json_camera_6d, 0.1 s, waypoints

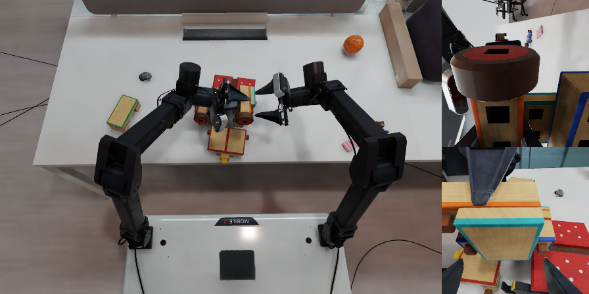R 120 -137 840, -95 12 29, 0 -92 38, 81. L 71 -137 799, 98 9 19, -21 37 90, 31. Camera 907, 1 -36 -93
{"right": {"position": [0.120, -0.137, 0.840], "rotation": [-0.316, -0.365, -0.876, 0.004, -0.924, 0.383], "gripper": 0.081}, "left": {"position": [0.071, -0.137, 0.799], "rotation": [-0.008, 0.924, -0.383, -0.208, 0.373, 0.904], "gripper": 0.031}}

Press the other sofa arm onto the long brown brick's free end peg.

{"right": {"position": [0.106, -0.136, 0.844], "rotation": [-0.315, -0.362, -0.877, 0.003, -0.925, 0.381], "gripper": 0.082}, "left": {"position": [0.070, -0.136, 0.799], "rotation": [-0.007, 0.924, -0.382, -0.211, 0.372, 0.904], "gripper": 0.000}}
